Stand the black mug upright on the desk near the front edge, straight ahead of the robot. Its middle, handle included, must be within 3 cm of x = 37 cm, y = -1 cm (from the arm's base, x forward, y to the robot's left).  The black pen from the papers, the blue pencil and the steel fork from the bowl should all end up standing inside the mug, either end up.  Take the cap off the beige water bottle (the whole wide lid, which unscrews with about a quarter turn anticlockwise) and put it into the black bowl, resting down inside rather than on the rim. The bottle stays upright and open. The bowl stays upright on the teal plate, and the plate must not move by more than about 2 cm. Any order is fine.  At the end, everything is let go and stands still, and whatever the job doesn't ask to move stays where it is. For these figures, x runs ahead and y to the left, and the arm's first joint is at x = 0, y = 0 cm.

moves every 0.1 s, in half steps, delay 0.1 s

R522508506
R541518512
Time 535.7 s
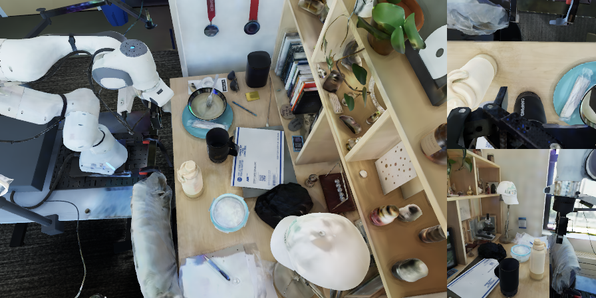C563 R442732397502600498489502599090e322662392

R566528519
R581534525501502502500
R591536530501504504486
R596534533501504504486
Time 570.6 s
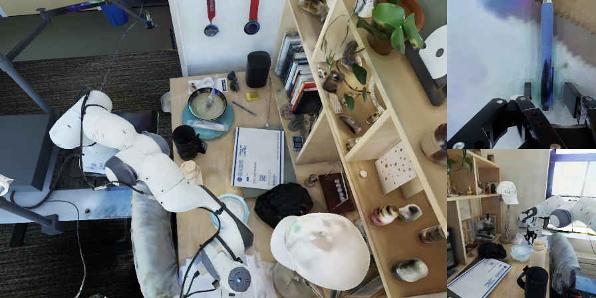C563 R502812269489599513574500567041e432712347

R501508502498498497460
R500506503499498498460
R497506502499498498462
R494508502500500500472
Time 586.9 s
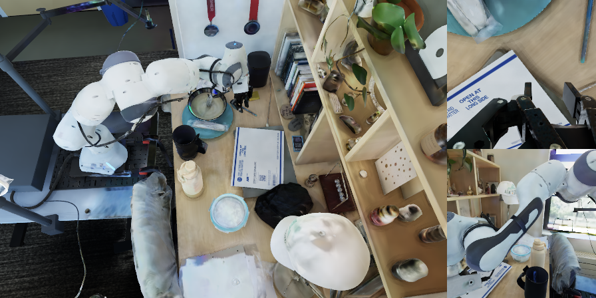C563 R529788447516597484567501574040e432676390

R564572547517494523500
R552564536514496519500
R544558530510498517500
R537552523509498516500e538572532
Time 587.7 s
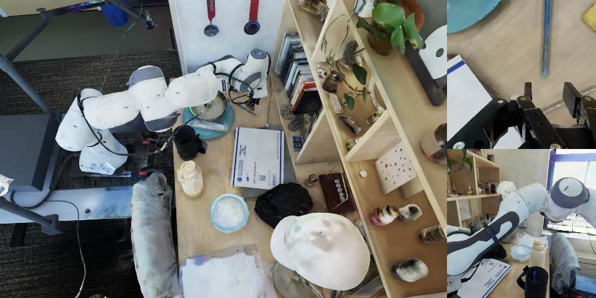C563 R542798458505600499561497579040e444695394

R510534500500502510500
R509536498500502510500
R509538498500502510500
R506538498500502510500
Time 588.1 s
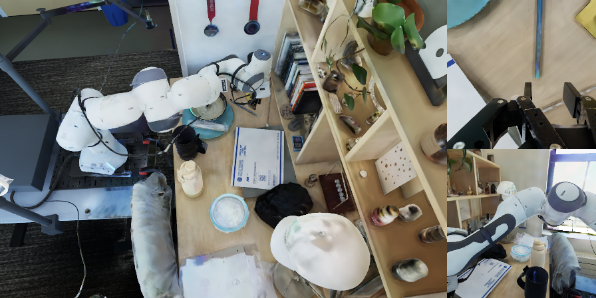C563 R544799459504600501560497580040e446698395

R502536496499502508500
R498532494498502507500
R496528491496504508500
R495526489496504508500
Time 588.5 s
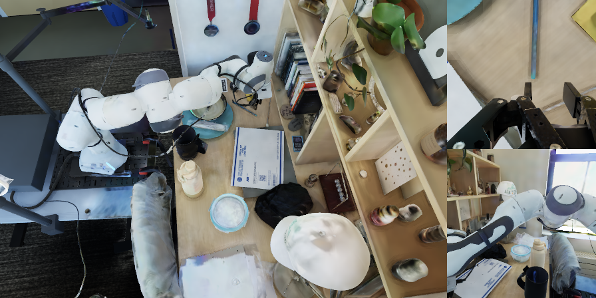C563 R545800460503600503560496580040e447701396

R495526489496504508500
R497524492496502505500
R498518494
R499510498
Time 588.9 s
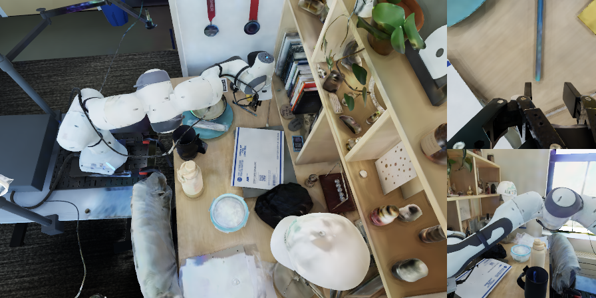C563 R545803459500600501561499580040e447703397

R500500497
R500496497
R500494497
R499496498
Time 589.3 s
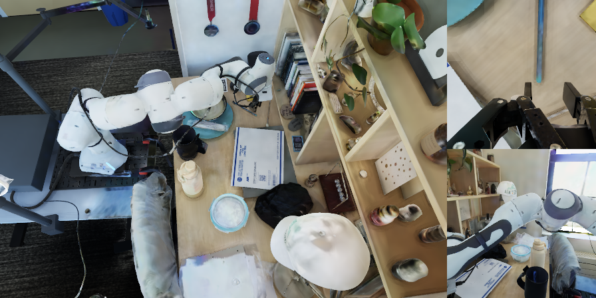C563 R545804459499600501561500579040e448704398

R497498500
R497498500
hold
R497498500
R497498500
R498498497
R498498497
R498498497
R498498497
R498498497
R498498497
R498498497
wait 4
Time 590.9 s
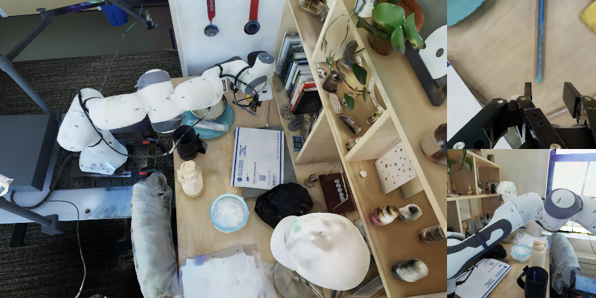C563 R545804459499600501560500580040e448703397

hold
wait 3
R501516504
R499532506
R500550507502498499500
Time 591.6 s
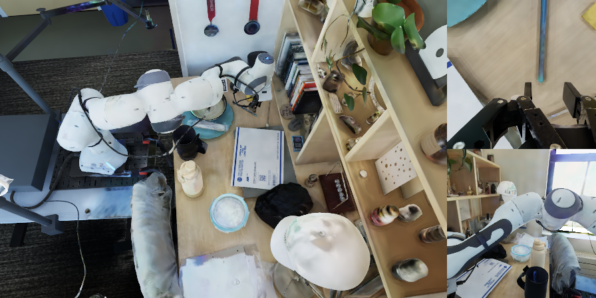C563 R544804459499600500560500580040e448703397

R503564508
R508566511
R512564513
R515552514
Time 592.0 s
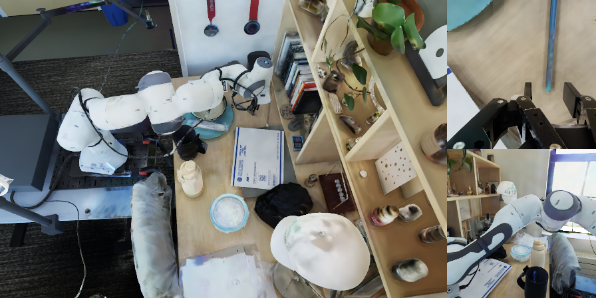C563 R542810458498600500560502580040e448705397

R516542515
R518532514
R519526516
R521522515
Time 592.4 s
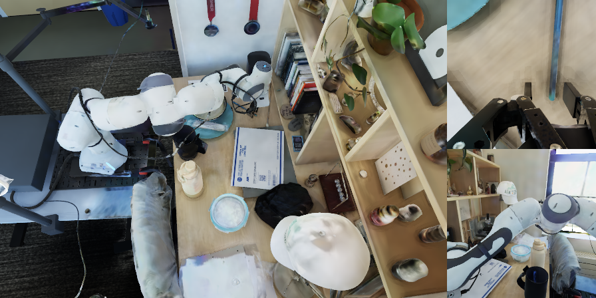C563 R542815458498600500559501580040e449707397

R521520515
R521520515
R521520515
R521520515
R518518511
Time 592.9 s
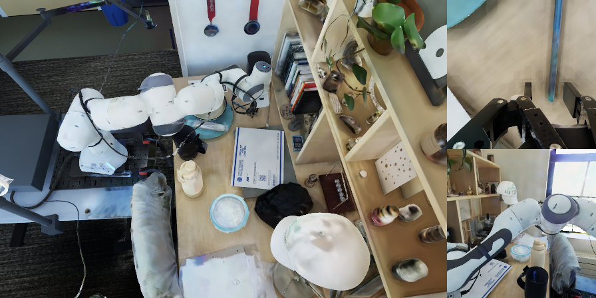C563 R542816458498600500559501581040e449708397

R513514508500502497460
R508506504500502497460
R504500502500502500463
R499494498500502500473
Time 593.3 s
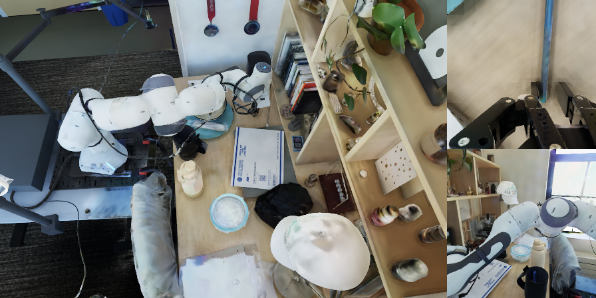C563 R544817460500600501559499581023e449710399

R498496497500502500482
R495494496498502501492
R495494496498502501493
R495496496498502501493
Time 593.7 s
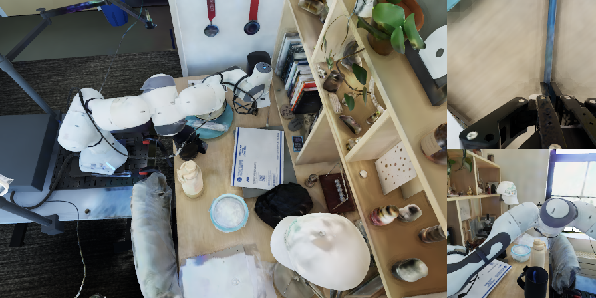C563 R545817460500600501559499580007e449711399

R495496496498502501493
R495496496
R493496498
R493496498
R493496498
R495480496
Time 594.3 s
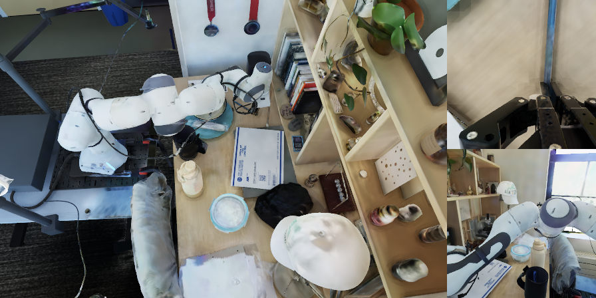C563 R545817460500600501560499580007e449710399

R495464496
R495436496
R492412496
R489408498
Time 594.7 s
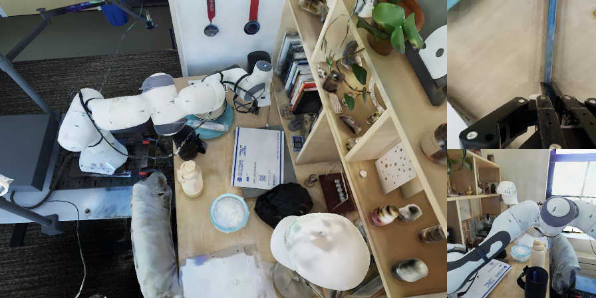C563 R546814460501600500560499580007e449709399

R484414499
R480442497
R478468497504498505493
R478486497505498506493
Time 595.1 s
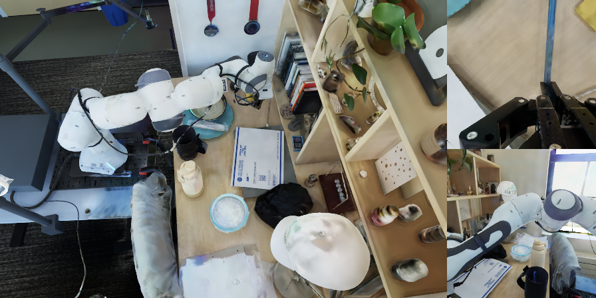C563 R547803460503600499560499580007e448704399

R476494498505498506493e494480492
R479494498505498506493e495482494
R482492499504498505493
R489492495
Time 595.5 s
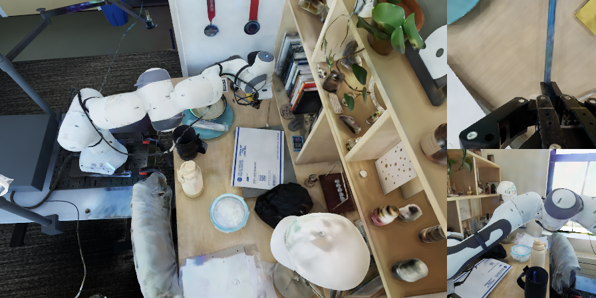C563 R545803460501600500561500579007e447703399

R494492495
R496496495
hold
hold
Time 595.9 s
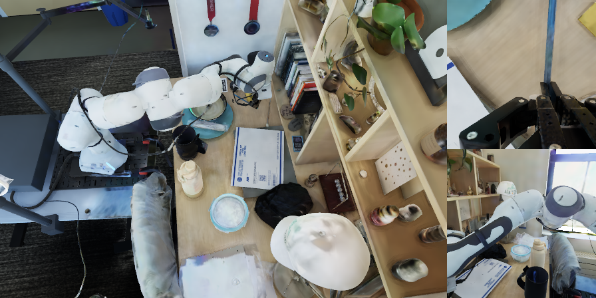C563 R544802459499600500560500580007e447701398

R504502505
R505502504
R505502504
R504502502
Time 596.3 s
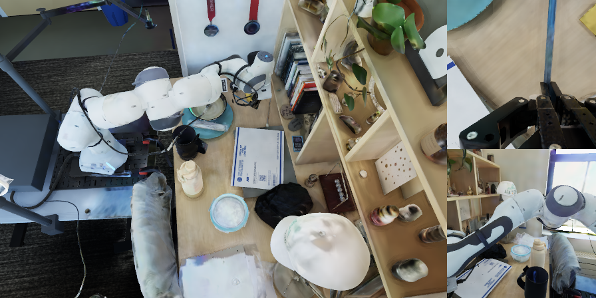C563 R544802459500600500560500580007e447700398

R502502503
R502502503
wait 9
R494480492499502498493
R485458483496502498493
R468420466490504493493
R449386448485508489493
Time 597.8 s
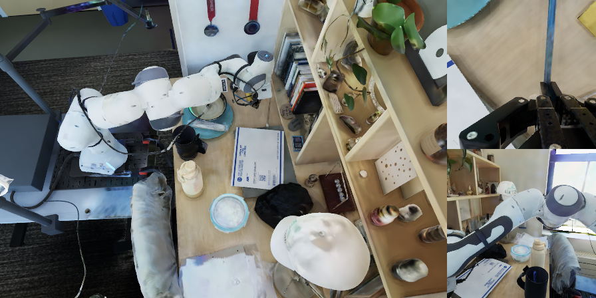C563 R544800459501600500560499580007e446698398

R431364429479512485493
R417354417475512483493
R423394430479510488493
R419402423478510487493e401372483
